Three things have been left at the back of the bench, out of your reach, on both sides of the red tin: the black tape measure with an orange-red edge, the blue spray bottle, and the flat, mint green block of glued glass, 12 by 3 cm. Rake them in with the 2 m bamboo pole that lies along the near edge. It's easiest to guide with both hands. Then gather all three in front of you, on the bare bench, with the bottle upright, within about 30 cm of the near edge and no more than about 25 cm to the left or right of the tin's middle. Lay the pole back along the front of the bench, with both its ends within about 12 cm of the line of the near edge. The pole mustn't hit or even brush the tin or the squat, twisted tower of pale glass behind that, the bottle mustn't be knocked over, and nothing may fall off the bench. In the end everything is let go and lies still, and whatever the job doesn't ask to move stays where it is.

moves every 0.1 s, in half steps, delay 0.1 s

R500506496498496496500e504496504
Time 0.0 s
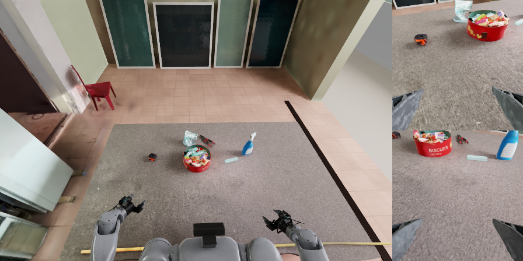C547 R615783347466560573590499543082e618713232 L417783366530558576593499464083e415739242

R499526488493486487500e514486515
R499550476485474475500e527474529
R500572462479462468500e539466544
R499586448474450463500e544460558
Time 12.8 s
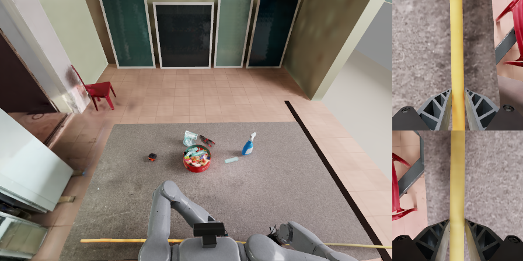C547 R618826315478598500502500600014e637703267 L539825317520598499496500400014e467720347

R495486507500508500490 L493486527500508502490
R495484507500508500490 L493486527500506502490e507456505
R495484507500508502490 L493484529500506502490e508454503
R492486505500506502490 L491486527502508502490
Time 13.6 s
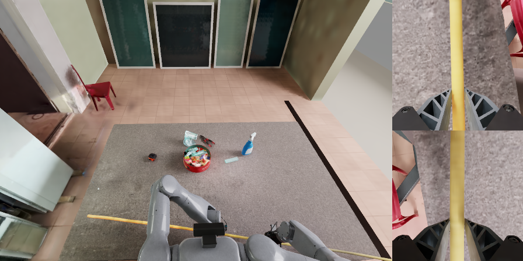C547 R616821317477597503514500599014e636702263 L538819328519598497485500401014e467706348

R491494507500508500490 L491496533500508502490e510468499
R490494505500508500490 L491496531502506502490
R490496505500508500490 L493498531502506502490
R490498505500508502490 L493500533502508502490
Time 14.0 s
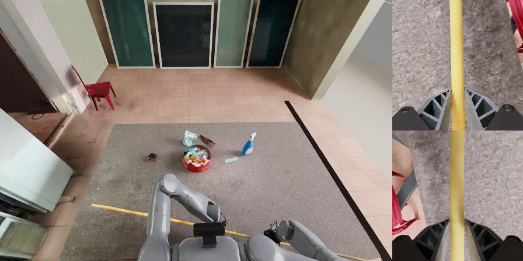C547 R614820318478597504520500598014e636702262 L537818333519598495479499402014e469702348

R490500505502508502490 L494502535502508502490
R488500503500508500490 L493502533502510502490
R488500503500508500490 L493502531502510502490
R488500505500508500490 L493502531502508502490
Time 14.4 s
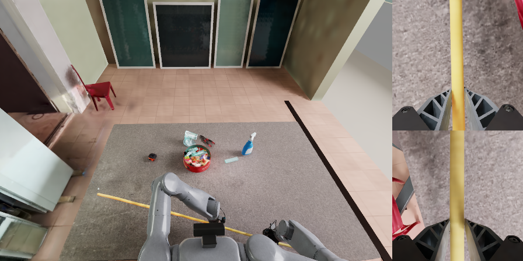C547 R613820319478597506526500597014e635702262 L537818339519598495473500404014e470700348

R488500503500508502490 L493502529500508502490
R486500505500508502490 L493502531500508502490
R486500505500508500490 L493502533502508502490e500500500
R486502505500508500490 L493502533502508502490e500502500
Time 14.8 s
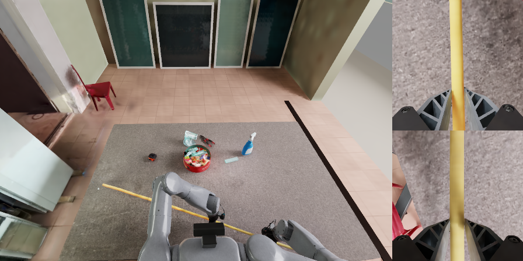C547 R611820320478597508532500595014e635702262 L537817345518598493467500406014e471698347

R486502503500508502490 L495502531500508500490
R488500503500506502490 L495502529500506500490
R488500503500508500490 L495502529502508502490
R484500504500508500490 L495502533502508502490
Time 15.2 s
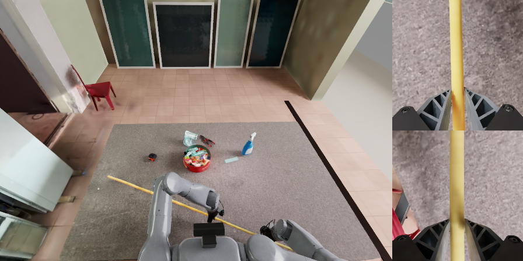C547 R609820321478597509537499593015e636703262 L536817350518598492462500408014e472698347

R484500504500508502490 L495502533502508502490
R485500506500508502490 L494502535502508502490
R483500506498508502490 L494502535502510502490
R486500503498506500490 L495502529502508502490
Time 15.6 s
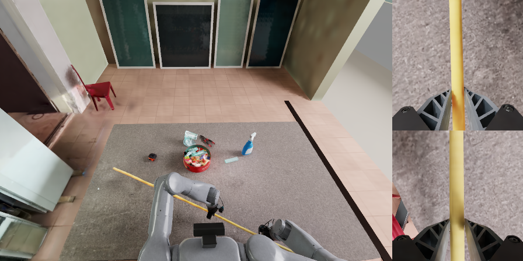C547 R607820322479597511543499590015e636703262 L536817356517598491456500410014e474698347

R486500503500506500490 L497502528502506502490
R484502504500508502490 L495502531502508502490
R482502504500508502490 L495502533502508502490
R482500504500508500490 L495502533500508502490e502514502
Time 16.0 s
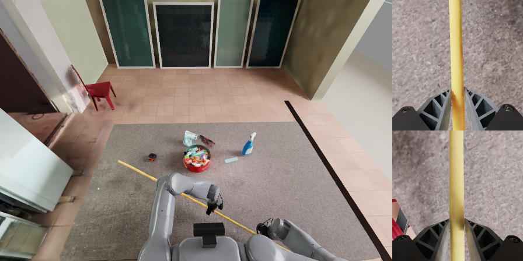C547 R605820324479597512548499587015e636704263 L536817361516598491451500413014e476698347

R482500504500508500490 L497502532500508502490e500516502
R482500504500508502490 L499502532502508500490
R482500504498508502490 L499502532502510500490
R480500504498508502490 L497502532502510500490
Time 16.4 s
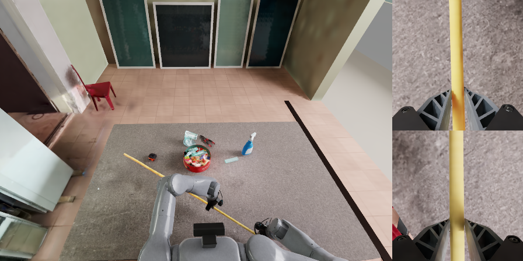C547 R603820325480597514554499584015e636704263 L536817367515598490445500416014e477700347

R483500506500508500490 L497502532502508502490
R484500504 L497502526500506502490
R484500504500504502490 L499502524500506500490
R482500502498506502490 L499502524502508500490
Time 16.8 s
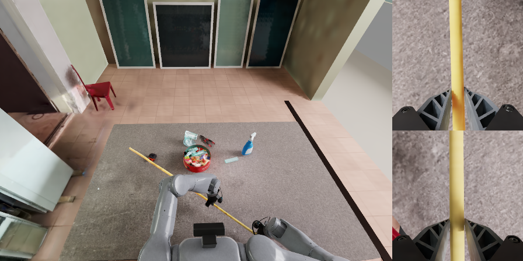C547 R601820326481597515559499581015e636705264 L537817372515598488441500419014e479702347

R484500502498506502490 L499502524502506502490
R484500502500504500490 L498502522502506502490
R484500502500504500490 L498502520502506502490e498518500
R484500502 L496502517e496518500
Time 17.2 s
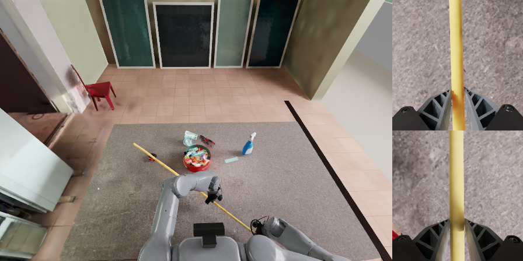C547 R599820327482597516563499578015e636706265 L537817376514598488437500423014e481704347

R488500501500502502490 L498502516500502500490
R488500501 L497502514
R488500499498504502490 L499502514502504500490
R488500499 L497502514
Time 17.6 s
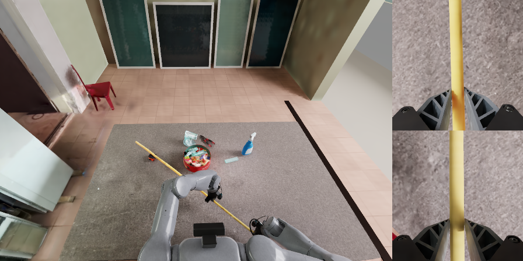C547 R598821328482597516564499577015e637706266 L537817378514598488435500424014e481706347

R488500499 L497500512
R488500499500502502490 L497500512500504500490
R488500499 L497500512
R488500499500502500490 L497502512502504502490
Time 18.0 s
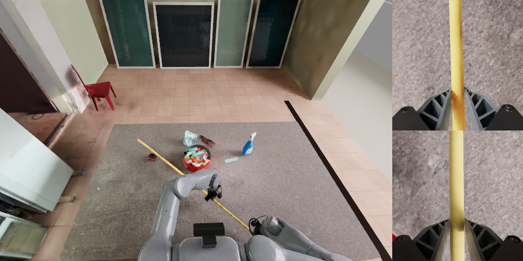C547 R597821329482597517566499575015e637707266 L537817380514598487434500425014e481708347

R488500499 L497502512
R488500499498502502490 L497502512e498516500
R488500499 L497502510500504500490e494516501
R490500499 L499502510
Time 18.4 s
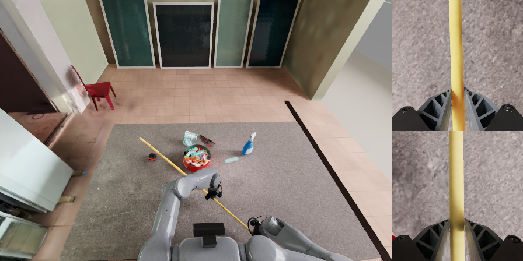C547 R596821329483597517568499574015e637707267 L537818381513598487432500427014e482709347

R490498499500502502490 L499500512502502500490
R488500499 L499500514
R490500499 L499500510
R492500497 L497502506
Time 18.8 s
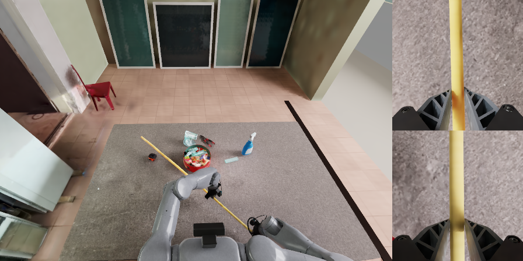C547 R595821330483597517569499573015e637707267 L538818383513598487431500428014e482711347

R491500495 L496500504
R492500497 L496500504
R492500497 L496500504
R492500497 L498500504
R494498497 L498500504
R496498498
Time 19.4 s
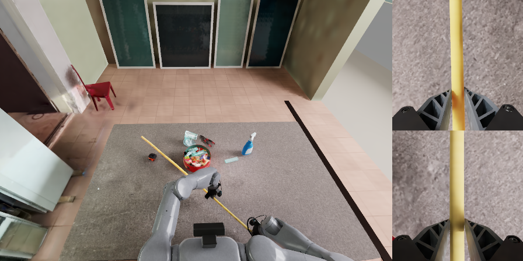C547 R595821329483597517568500573015e637707267 L537818383513598487431500428014e482711347

hold
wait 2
R498502498500502500490 L498504502500502500490
R496506496 L498506500
R495514494498502498490 L498518498498502500490
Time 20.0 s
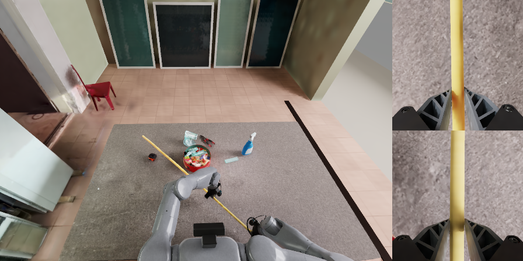C547 R594821329482597517569500573014e637708268 L537818384513598488430501428014e483711347

R496520496 L498528498
R498522496498500496490 L498528496498500498490
R500522496 L498528496
R500522496498500498490 L500530496496502498490
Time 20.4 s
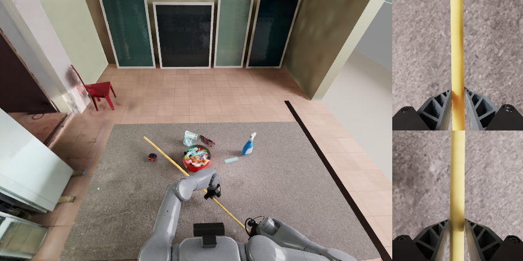C547 R593824329484597517569499572014e638709272 L537823384514598487430501429014e484716346

R502524496496502498490 L500532496e501540494
R502522498 L500528496e497536494
R504522500498500496490 L499528494496498496490
R506524501 L499530494496496496490
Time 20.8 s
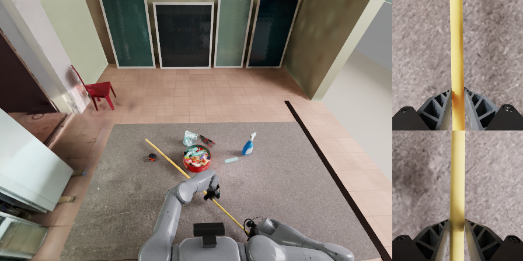C547 R592828328485598515570500571014e638710277 L537829384515598485429501430014e484722345

R508520501498498496490 L499524494
R512514503498496498490 L501516494
R513512505498496498490 L501512494498496500490
R517508508500494498490 L501508492498494500490
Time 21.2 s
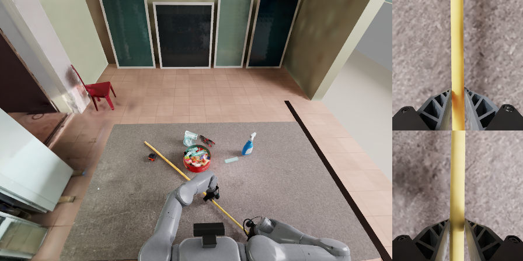C547 R593831329485598514569500573014e638710281 L536832384516598485430500428014e485726344

R519504512500492498490 L501506492498492500490
R522502516500492498490 L501504492498490498490
R522502520502492498490 L499502492500490500490
R524500522502490500490 L497502490498490500490
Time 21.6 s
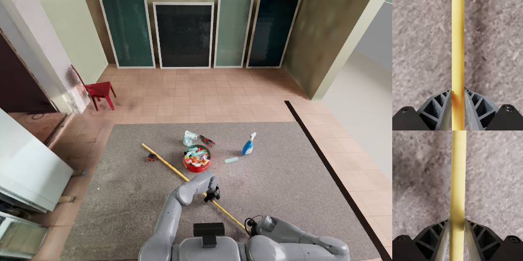C547 R596832331485598512564501576014e638710282 L537833383517597486435501424014e484726344

R527500523502488500490 L497502490498490500490
R527500527502490498490 L499502490498488500490
R527500527502490498490 L497502488498488500490e478504502
R520500522502492498490 L497502490498492500490e482506502
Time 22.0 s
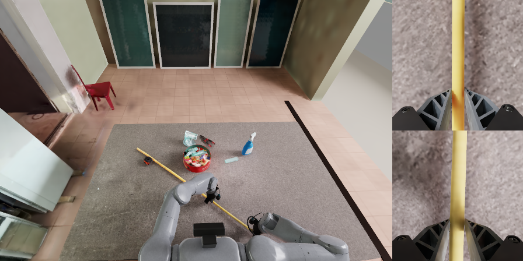C547 R600832334483598511558501581014e638710283 L537832382518597487441501419014e482725345

R520500520502492498490 L499502490498492500490
R524500522502490498490 L501502490498490500490
R520500520502494498490 L499502490498492500490
R518500520502494498490 L499502490498492500490
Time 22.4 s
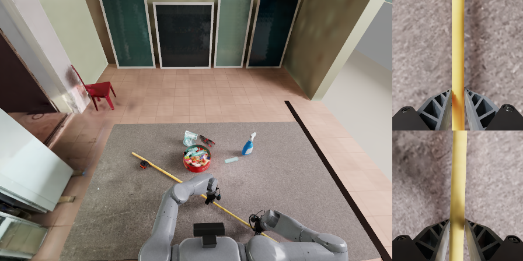C547 R603832338483598510552500585014e638711285 L538833381519597488446501416014e479725345

R523500524502490498490 L501502488498490500490
R518500520502492498490 L499502490498492500490
R518500518502492500490 L501502486498492500490
R524500518502490500490 L502500480498490500490
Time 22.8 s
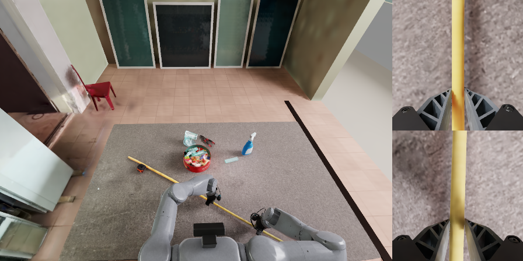C547 R606832340482598509548500588014e638711287 L538833380520597490451501413014e477724345

R526498513502490498490 L503500472498488500490
R525498509502490498490 L503500468498488500490
R519500506500494498490 L501502474498494500490
R516500502500496498490 L501502474498496500490
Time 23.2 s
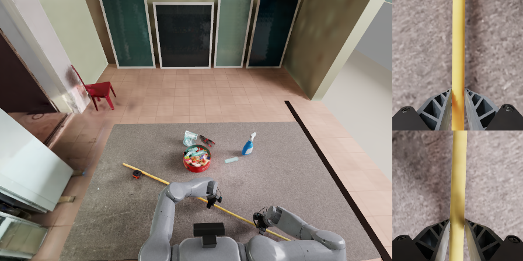C547 R609832341482598508541501591014e638711287 L539833376520597491458501409014e474723346

R516500500502492498490 L503500470498494500490
R518500498502492500490 L503500468498494500490
R518498496502494500490 L504500465498492500490e478510498
R520500496502494498490 L504500465498492498490e478512498
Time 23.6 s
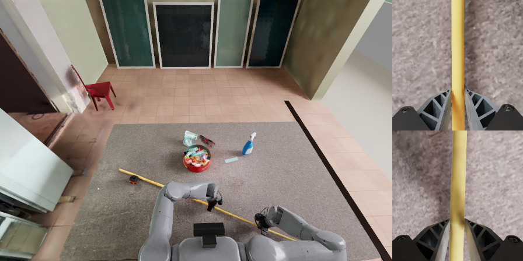C547 R611832341481598507536500593014e638711287 L539833371520598493462501407014e472723346

R518500496500494498490 L506502465496492498490
R518500496500494500490 L504502465496492500490
R520500496502494500490 L506502463498494498490
R517500494502494498490 L504502463498494498490
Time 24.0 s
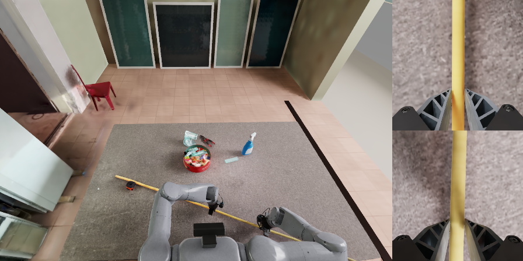C547 R614832339481598506531500595014e638711285 L540833366521598494467501405014e468724346

R517500494500494498490 L504502461496492500490
R517500494500494498490 L506502461496492500490
R518500496502494498490 L506500463496494500490
R512500499 L503500474
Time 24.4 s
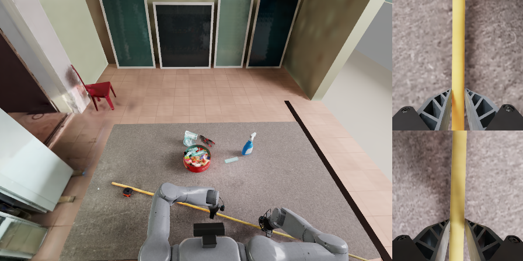C547 R616832338481598505527500596014e638710284 L541833361521598495473501404014e466726346

R512500499500496500490 L503502476496496498490e489514495
R514500499500494500490 L505502473498494498490
R514500497 L505502469
R512500497500496498490 L503500472498496500490
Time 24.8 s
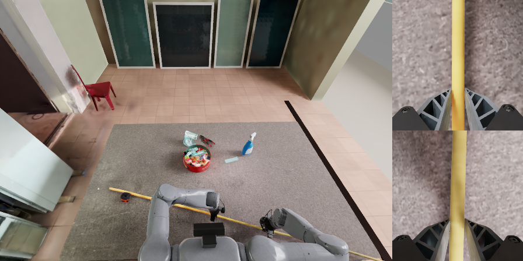C547 R618832337480598504523500597014e638710284 L542833357522597496476501403014e464728345

R510500501 L504500477
R510500501502498498490 L504502477496496500490
R510500499502496500490 L504502477
R510500499 L503502476496496498490
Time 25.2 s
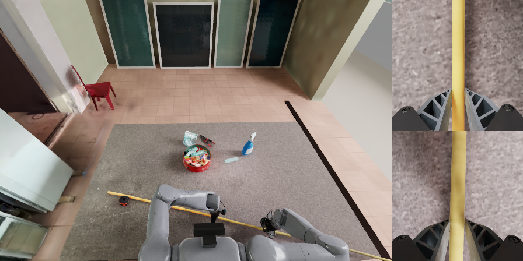C547 R619832336481598504521500598014e638710283 L542833354522598497478502402014e463729345

R510500499500498500490 L504500477
R510500499500498498490 L504500477e504494502
R510500501502496498490 L504502477496498500490e506490503
R508500501 L502500482
